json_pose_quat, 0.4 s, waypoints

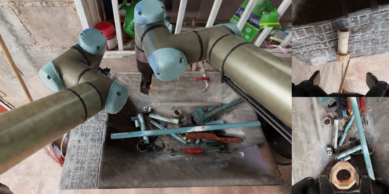R 473 -19 334, 0 0 -100, -98 19 0, 46. L 519 253 279, 16 39 -91, -97 24 -7, 87. Camera 78 2 892, 53 -2 -85, -2 -100 2
{"right": {"position": [0.473, -0.019, 0.334], "rotation": [0.001, -0.635, 0.772, 0.001], "gripper": 0.046}, "left": {"position": [0.519, 0.253, 0.279], "rotation": [0.188, -0.605, 0.766, 0.105], "gripper": 0.087}}

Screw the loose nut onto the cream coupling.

{"right": {"gripper": 0.005}, "left": {"position": [0.522, 0.237, 0.202], "rotation": [0.212, -0.591, 0.761, 0.166]}}
